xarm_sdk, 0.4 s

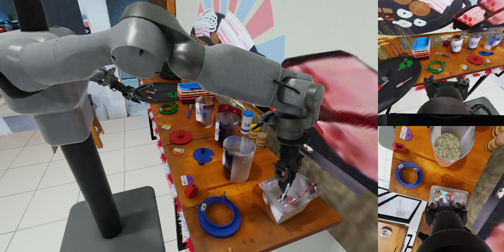R 668 -486 120, 12 -15 -98, 94 35 6, 37. L 295 341 114, 77 -20 -60, -25 -97 0, 89. Camera 266 -771 590, 25 81 -53, 96 -29 -1
right.set_servo_cartesian([667.6, -485.8, 119.8, 176.3, 10.4, 109.7])
right.set_gripper_position(355)
left.set_servo_cartesian([294.8, 341.4, 114.2, 179.9, -53.1, -14.5])
left.set_gripper_position(850)

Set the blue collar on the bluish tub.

right.set_servo_cartesian([664.3, -482.0, 156.9, 176.3, 10.4, 109.6])
right.set_gripper_position(362)
